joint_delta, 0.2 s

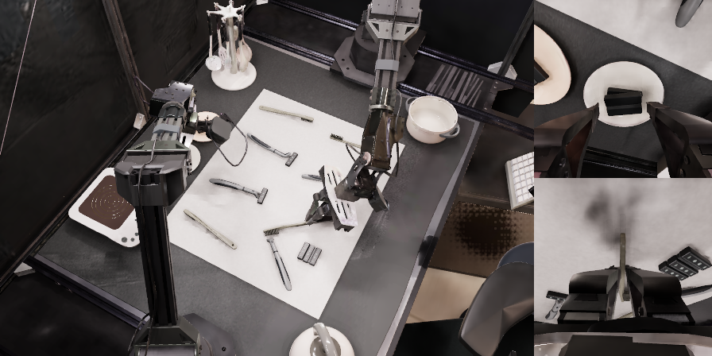R joints 19 38 -9 -34 56 -91, -70 69 27, 37 31 -88, -62 78 2, 4. L joints 30 35 -10 13 62 89, 287 57 27, 18 7 -98, -39 92 0, 54. Camera -244 589 989, 27 -49 -83, -88 -48 0

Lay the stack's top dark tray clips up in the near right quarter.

R500510495499502496496 L500500500500500500501
